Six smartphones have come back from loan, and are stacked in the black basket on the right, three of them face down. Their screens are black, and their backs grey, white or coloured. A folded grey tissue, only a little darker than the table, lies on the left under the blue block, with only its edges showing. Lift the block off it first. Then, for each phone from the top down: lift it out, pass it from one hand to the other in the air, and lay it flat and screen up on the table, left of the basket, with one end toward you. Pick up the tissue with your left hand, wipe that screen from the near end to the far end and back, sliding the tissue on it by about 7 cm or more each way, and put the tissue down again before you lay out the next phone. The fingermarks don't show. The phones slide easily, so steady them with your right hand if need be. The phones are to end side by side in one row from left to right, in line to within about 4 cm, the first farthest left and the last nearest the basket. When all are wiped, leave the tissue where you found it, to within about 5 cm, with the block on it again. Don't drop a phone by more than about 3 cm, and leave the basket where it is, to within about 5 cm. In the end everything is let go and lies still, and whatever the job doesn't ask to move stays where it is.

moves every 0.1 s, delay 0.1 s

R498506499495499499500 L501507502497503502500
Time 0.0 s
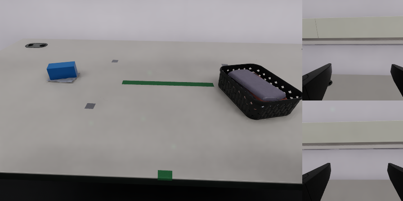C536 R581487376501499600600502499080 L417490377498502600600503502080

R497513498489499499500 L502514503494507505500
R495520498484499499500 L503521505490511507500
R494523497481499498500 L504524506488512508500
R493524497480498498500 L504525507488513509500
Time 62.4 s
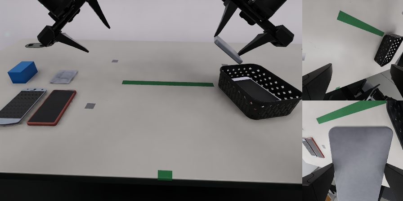C536 R540537362437577488574555462070 L464536369571571496567436538079

R479490497496512516490 L526479484491495484500
R478489497496512516490 L527480484491495484500
R478489498496513516490 L527480484491496484500
R478489498496513517490 L526479484491496485500
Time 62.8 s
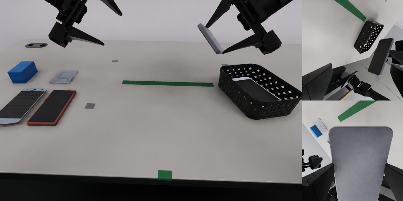C536 R531533361421561497553566447070 L475528362584553494549429551079

R478490497495513517490 L525479484490495485500
R479489498495512516490 L526479484491495484500
R479489497496512515490 L525481484491496485500
R482490498497510514490 L522483486492497487500
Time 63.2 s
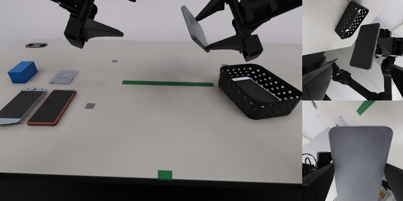C536 R522529361410543510527571435070 L486520356594533495529428563079

R487493498498508511490 L516487490495498490500
R488493499498507510490 L513489492496498492500
R488493499498507509490 L511490493496498493500
R489493499498507508490 L510492494496498494500
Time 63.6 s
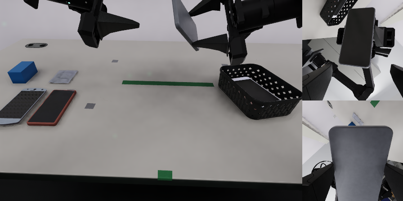C536 R517526361406529520508572431070 L493515352598519497516430569079

R492495499499505506490 L507494495497499496500
R493497499499504506490 L503497498
R494497499499504505490
R495497500499504505490
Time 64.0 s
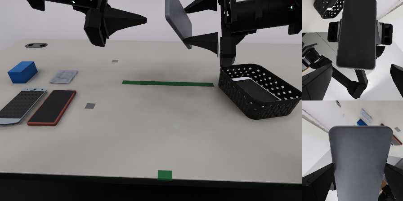C536 R513524360406521526496571429070 L495512351599515497512432572079

R495497499498503504490
R495497499498503504490
R494497499499503504490
R497498500500502503490
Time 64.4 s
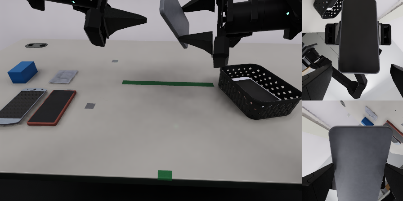C536 R511523360406517531489569428070 L495512351599514497512431572079

hold
hold
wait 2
L505501500
L510502500
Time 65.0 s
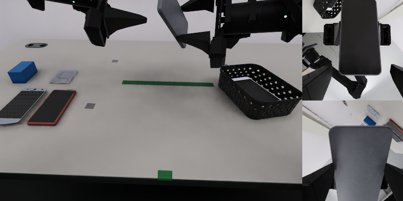C536 R511523360406515532487568428070 L495513351599514497512431572079

L513502500
L512501501
L510501501
L507501500
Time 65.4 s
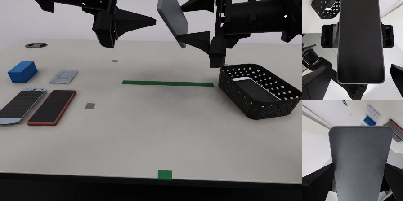C536 R511523360406515532487568428070 L500513351599515497512431572079

L506501500
L505501500
L505501500
L505500500
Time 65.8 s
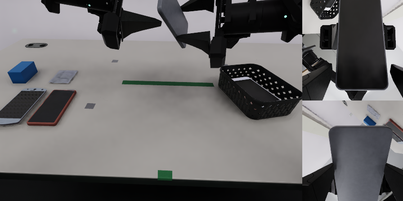C536 R511523360406515532487568428070 L502514351599515497512431572079

L505500500
L504500500
L502501500500501500480
L501500500500501500480
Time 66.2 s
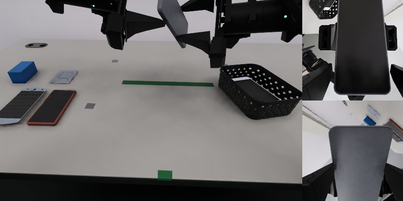C536 R511523360406515532487568428070 L504514351599515497512431572076

L500499500500500499486
L500500499500500500489
L500500500500500500489
L500500501500500500489
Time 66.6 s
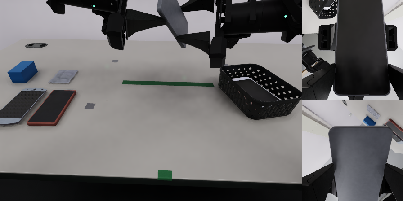C536 R511523360406515532487568428070 L504514351599514497512431572070

hold
hold
hold
hold
R500500500500500500514
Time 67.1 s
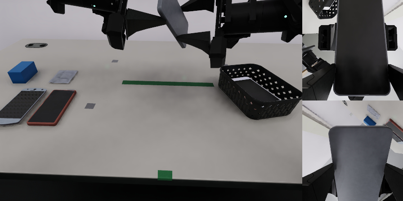C536 R511523360406515532487568428070 L504514351599514497512431571070

R500500500500500500511
R500500500500500500509
hold
R507500498
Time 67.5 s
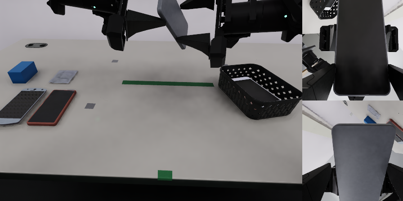C536 R511523360406515532487569429079 L504515351599515497513432572070

R515499497
R525503496500497496500 L493501499502500502490
R531504496502494492500 L485504499503501504490
R530507497503490488500 L478511498508501509490
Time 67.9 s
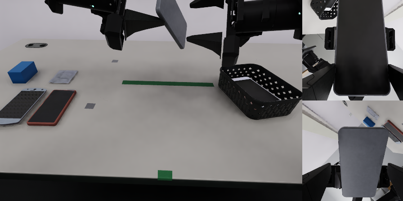C536 R518523359406517530490569429079 L502515351599516497514431571070

R526507499504488486500 L476516496511502514490
R522507500504487485500 L477519495512503517490
R520507501505487484500 L479519495512503517490
R519508502505487484500 L481519495512502516490
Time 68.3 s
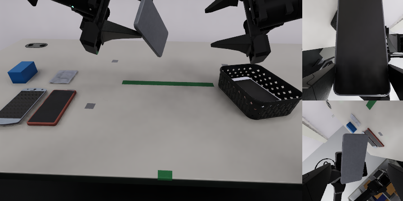C536 R528526359407534515516572433079 L493521349593536497530426560070

R518509502505487485500 L482519495512502516490
R518508503504488485500 L483519495512502516490
R517508503505487485500 L483519495512502516490
R517509503504487484500 L483520495512502517490
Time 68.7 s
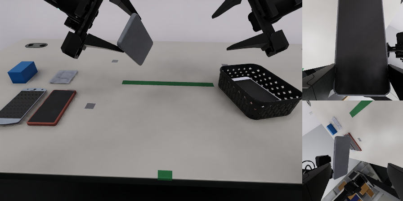C536 R535529360415553502542570443079 L486529347583556501549426546070

R517508503504487485500 L483520494511502517490
R517508503505487485500 L484519495512503516490
R517508503505487485500 L483519495512503516490
R517508503505487484500 L483520495512502517490
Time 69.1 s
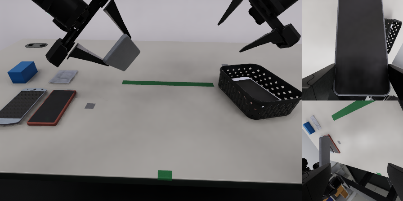C536 R541532361429569491566562457079 L479536345568573509567433532070

R518509503504488484500 L483520494512502517490
R518508503504488484500 L483520495511502517490
R518508502504487485500 L483519495511503516490
R518508503504487485500 L483518496512502516490
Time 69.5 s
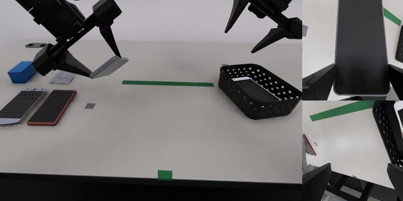C536 R548535362447584484584548474079 L472544343550584519582447520070

R518508504504487485500 L483519495512502517490
R517508503504487484500 L483519495512502517490
R517507503504487484500 L483519496512502516490
R518507503504487485500 L483520496512502516490
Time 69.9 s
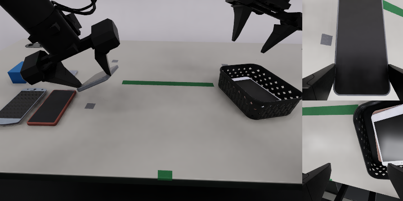C536 R555538363469593482595530493079 L465551341531589532593464509070

R517508503504487485500 L483521495512503517490
R517508503504488485500 L482522496512503517490
R516507504504488485500 L482524496512502517490
R513505503503491489500 L485526496510501515490
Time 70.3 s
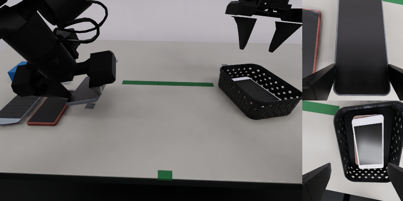C536 R562541364493598484599509512079 L458559339513588546599486501070

R509504501502494492500 L488527496509502512490
R504502500501497497500 L493525498505501507490
R502501499 L496521500502500503490
L500514501
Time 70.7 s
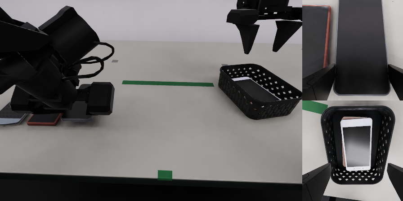C536 R565542365503599486598500519079 L454569338502584554600500497070

L500510500
L499505500500500500514
L499502500500500500509
L499501500500500501507
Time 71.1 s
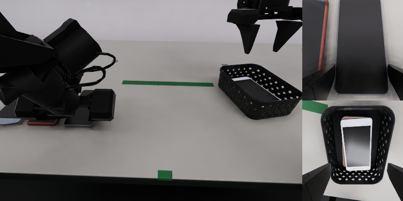C536 R565542365502599486598500519079 L454573338502584555600499498074

L499501499
L500494499
L499486498
L495479506498501500500
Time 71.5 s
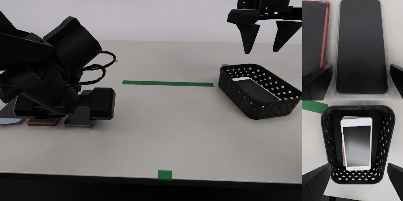C536 R565542365502599486598500519079 L454571338501584555600500498077

L491476514495500500500
L487482523493500501500
L486489528492501501500
L484494530491501500500
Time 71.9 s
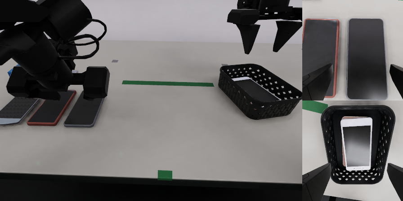C536 R565542365502599486598500520079 L450563344501587549600500498077

L484496530491500500500
L483498530491500501500
L483499530491500501500
L484500531491501501500
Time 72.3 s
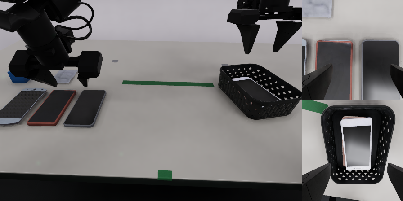C536 R565542365502599486598500520079 L444562357501593538600500498077

L484500531491500500500
L484500530491500500500
L483500530491500501500
L483501530490500501500
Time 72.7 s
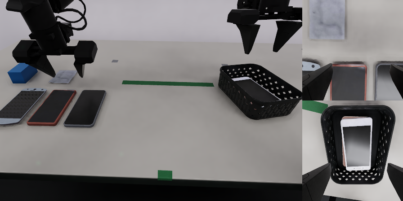C536 R565542365502599486598500520079 L437562369501597526600500498077

L483501531490500501500
L483502531491500500500
L485503528492501500500
L491502518495501500500
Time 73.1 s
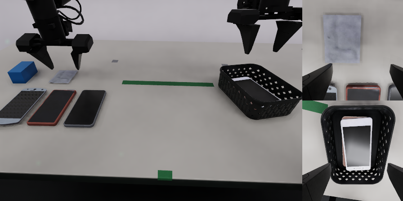C536 R565542365502599486598500520079 L430563381500599513600500498077

L493503514495500500500
L493505515495500500500
L492504516495500500500
L493503512496500501500
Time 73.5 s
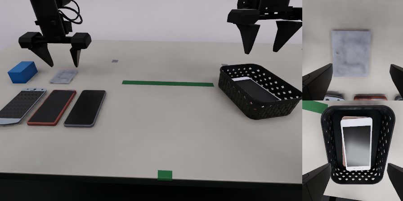C536 R565542365502599486598500520079 L427564388500600506600500498077

L495504509497500501500
L496506506
L497506504498500500500
L497505503
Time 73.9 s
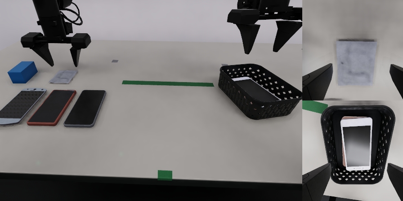C536 R565542365502599486598500519079 L425566392500600503600500498077

L499504504
L498505503498500500500
L498504504
L498503503
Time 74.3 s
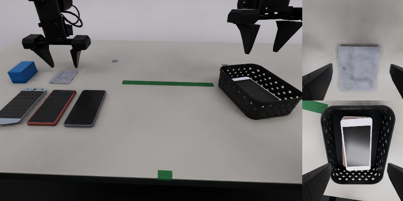C536 R565542365502599486598500519079 L424567393499600501600501498077

L499502501
hold
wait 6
R500505500 L500505500
R500508501 L500509500
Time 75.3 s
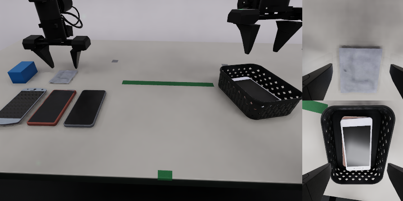C536 R565543365502599486598500519079 L424568394499600501600501498077

R501518500500499499500 L500512500
R500525499500497500500 L501512500499501500500
R500530500 L501508500
R500531501500498500500 L500506500
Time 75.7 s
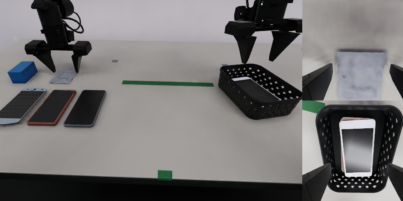C536 R565550364503599486598500522079 L424572393499600500600501498077

R501526501500498499500 L500503500
R501521500
R500514500 L500501500500500500480
R500510500500499500500 L500500500500500500480
